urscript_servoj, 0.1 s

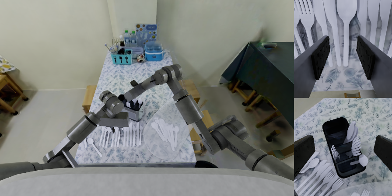R joints 151 -107 -114 -56 23 78 -11, 617 91 245, 45 45 -77, 71 -71 0, 79. L joints -111 -101 132 -86 -7 109 -43, 470 183 61, -1 0 -100, -4 -100 0, 36. Torso joints 333. Base. Head 0 49. Camera 61 2 842, 66 0 -75, 0 -100 0
servoj([2.6277, -1.8667, -1.9967, -0.9791, 0.3940, 1.3567, -0.1879]) # right
rq_move(40) # right
servoj([-1.9362, -1.7622, 2.3112, -1.5053, -0.1245, 1.9035, -0.7555]) # left
rq_move(158) # left
set_torso([0.333])
set_base([0.000, 0.000, 0.0000])
set_head([-0.0001, 0.8485])

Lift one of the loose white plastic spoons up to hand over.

servoj([2.6279, -1.8665, -2.0020, -0.9793, 0.3987, 1.3565, -0.1879]) # right
rq_move(39) # right
servoj([-1.9397, -1.7504, 2.3353, -1.4843, -0.1421, 1.8739, -0.7729]) # left
set_base([0.000, 0.000, 0.0006])
set_head([0.0000, 0.8474])
